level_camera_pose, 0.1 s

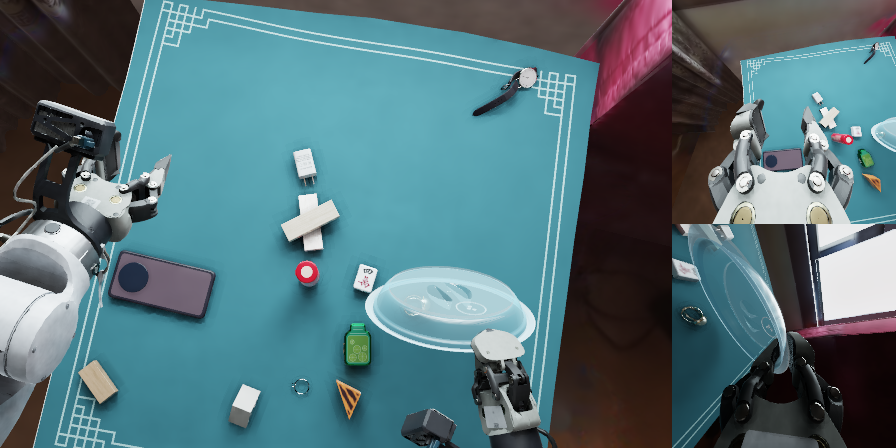R 187 742 -19, -18 19 96, 27 -93 23, 9. L -224 656 187, 25 58 77, 95 0 -31, 48. Camera 948, 0 99 16, 100 0 0
R547686245482519596527407523009 L444664297525558577595500469048

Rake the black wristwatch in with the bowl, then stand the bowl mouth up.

R549679255484516597526406520000
